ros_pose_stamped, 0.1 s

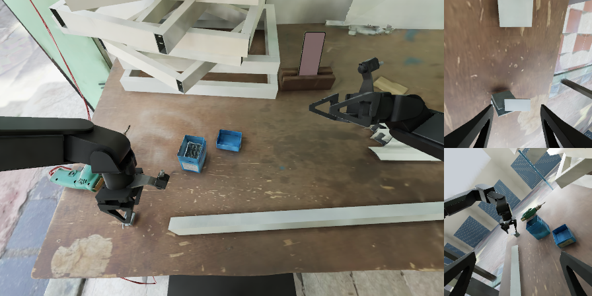R 523 -203 210, 1 100 -1, 70 -1 -71, 99. L 330 256 72, -49 1 -87, -87 -4 49, 55. Base. Camera 217 25 560, 51 1 -86, 0 -100 -2
right_pose: {position: {x: 0.5233, y: -0.2034, z: 0.2104}, orientation: {x: -0.657, y: -0.267, z: -0.269, w: 0.651}}
right_gripper: {position: 0.0989}
left_pose: {position: {x: 0.3305, y: 0.2563, z: 0.0716}, orientation: {x: 0.695, y: -0.672, z: -0.188, w: 0.171}}
left_gripper: {position: 0.0549}
base: {forward: 0.0000, left: 0.0000, turn_left: 0.000}

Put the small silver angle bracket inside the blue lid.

right_pose: {position: {x: 0.5233, y: -0.2034, z: 0.2103}, orientation: {x: -0.658, y: -0.267, z: -0.269, w: 0.651}}
right_gripper: {position: 0.0996}
left_pose: {position: {x: 0.3277, y: 0.2559, z: 0.0671}, orientation: {x: 0.694, y: -0.673, z: -0.190, w: 0.172}}
left_gripper: {position: 0.0558}
